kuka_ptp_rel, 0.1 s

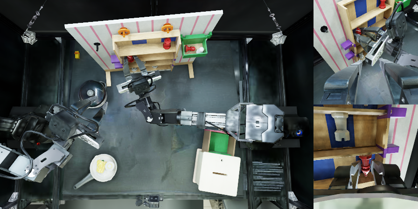R joints -6 31 -4 -108 70 122, 235 79 245, 93 36 10, -36 93 0, 18. L joints -23 -24 26 66 80 -87, 76 151 338, 77 -50 -40, -55 -84 -1, 26. Camera 15 -2 855, 11 -1 -99, 0 -100 1

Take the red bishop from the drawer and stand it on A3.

R: PTP_REL {A1 -0.29, A2 0.00, A3 -0.11, A4 -0.13, A5 -0.28, A6 -0.01}
R: GRIP(0.0)
L: GRIP(24.7)
